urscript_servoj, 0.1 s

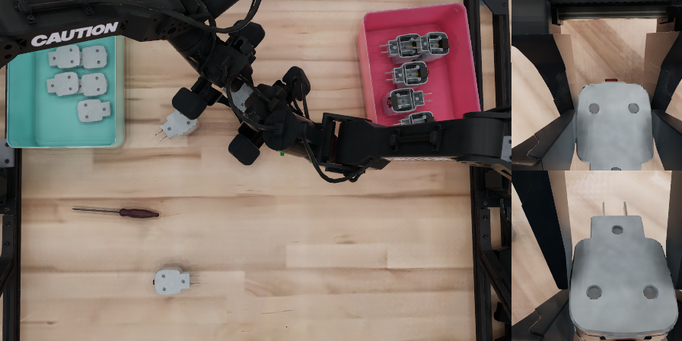R joints -10 122 54 28 24 18, 150 7 24, 52 64 -57, 78 -63 0, 42. L joints 33 127 89 -38 38 67, 156 14 53, -41 -49 -76, -77 64 0, 41. Camera -3 3 700, 4 -2 -100, -1 -100 2
servoj([-0.1731, 2.1233, 0.9500, 0.4905, 0.4186, 0.3091]) # right
rq_move(122) # right
servoj([0.5716, 2.2115, 1.5567, -0.6652, 0.6618, 1.1669]) # left
rq_move(123) # left

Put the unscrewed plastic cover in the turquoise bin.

rq_move(145) # right
servoj([0.5722, 2.1955, 1.5751, -0.6998, 0.6620, 1.1678]) # left
rq_move(145) # left
